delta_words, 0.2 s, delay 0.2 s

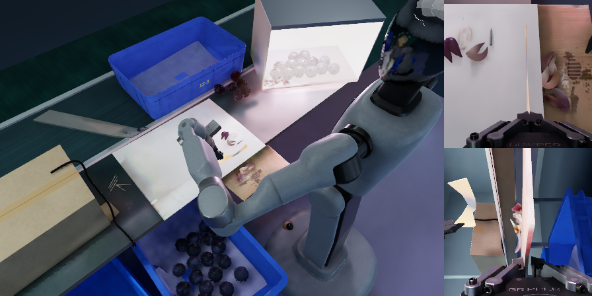R 223 1244 785, -100 0 -9, 0 100 0, 8. L 6 1100 785, 35 89 29, 64 0 -76, 1. Camera 1198, 0 80 61, 100 0 0

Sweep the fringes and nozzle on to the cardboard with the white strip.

R right 0 tipaway 0 close 8 L left 56 down 1 away 90 tipnear 1 ccw 1 tipleft 2 close 1
